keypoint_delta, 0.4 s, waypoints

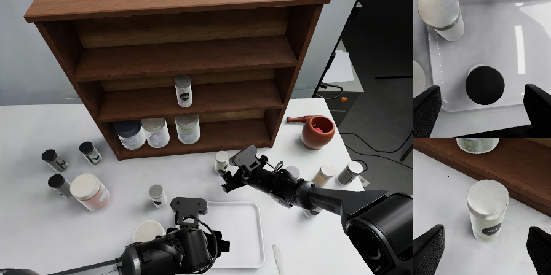R 66 685 378, -51 59 63, 79 3 61, 73. L -36 639 151, 10 94 34, 99 -7 -9, 74. Camera 778, -2 81 58, 100 2 0

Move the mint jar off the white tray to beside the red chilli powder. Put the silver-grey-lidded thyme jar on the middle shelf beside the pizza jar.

R520527501476468490468465512 L503515495495503494504502495
